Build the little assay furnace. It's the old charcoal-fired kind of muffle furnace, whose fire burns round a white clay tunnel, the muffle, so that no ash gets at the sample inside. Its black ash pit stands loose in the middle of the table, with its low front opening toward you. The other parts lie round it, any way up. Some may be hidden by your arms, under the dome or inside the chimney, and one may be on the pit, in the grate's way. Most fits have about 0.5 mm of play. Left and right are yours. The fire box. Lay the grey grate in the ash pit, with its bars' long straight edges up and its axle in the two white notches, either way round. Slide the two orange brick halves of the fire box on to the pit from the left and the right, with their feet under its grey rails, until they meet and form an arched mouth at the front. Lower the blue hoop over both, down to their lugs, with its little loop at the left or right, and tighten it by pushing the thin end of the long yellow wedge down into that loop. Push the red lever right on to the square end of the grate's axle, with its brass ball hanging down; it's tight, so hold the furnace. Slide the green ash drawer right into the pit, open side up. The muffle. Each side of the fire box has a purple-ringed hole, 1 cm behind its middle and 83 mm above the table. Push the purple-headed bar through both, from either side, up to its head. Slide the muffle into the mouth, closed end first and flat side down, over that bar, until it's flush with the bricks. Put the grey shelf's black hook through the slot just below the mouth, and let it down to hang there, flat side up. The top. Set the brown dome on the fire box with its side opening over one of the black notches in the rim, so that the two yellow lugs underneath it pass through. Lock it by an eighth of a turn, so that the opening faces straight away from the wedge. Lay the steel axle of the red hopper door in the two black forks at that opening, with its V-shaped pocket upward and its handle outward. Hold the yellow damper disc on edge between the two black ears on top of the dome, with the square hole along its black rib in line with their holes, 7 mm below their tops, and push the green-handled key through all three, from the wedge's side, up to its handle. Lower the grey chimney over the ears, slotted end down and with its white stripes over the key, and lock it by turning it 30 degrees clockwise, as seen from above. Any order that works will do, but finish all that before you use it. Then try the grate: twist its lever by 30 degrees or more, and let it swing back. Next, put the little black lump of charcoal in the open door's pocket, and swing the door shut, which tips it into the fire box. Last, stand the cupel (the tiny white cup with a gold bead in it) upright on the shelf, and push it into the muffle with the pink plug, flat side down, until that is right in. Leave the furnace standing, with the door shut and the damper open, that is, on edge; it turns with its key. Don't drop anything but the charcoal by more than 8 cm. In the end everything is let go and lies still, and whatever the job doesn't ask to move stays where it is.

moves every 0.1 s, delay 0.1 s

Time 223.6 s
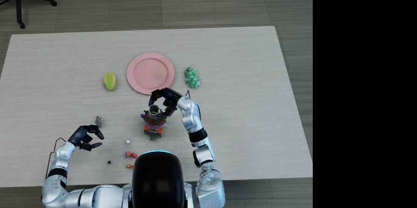C567 R495715335417525450448501585042e541710289 L440733308587547483517503598013e420693254

hold
hold
hold
hold
